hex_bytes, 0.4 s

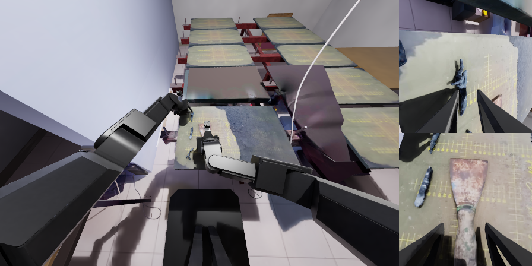R 28 532 270, -6 79 61, 100 0 10, 58. L -69 538 475, 57 80 20, 82 -57 -6, 25. Base. Camera 573, -1 86 52, 100 2 0

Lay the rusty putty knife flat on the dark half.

7A38238A87DB81C81B6697F586365E82F81582ABD5800800800
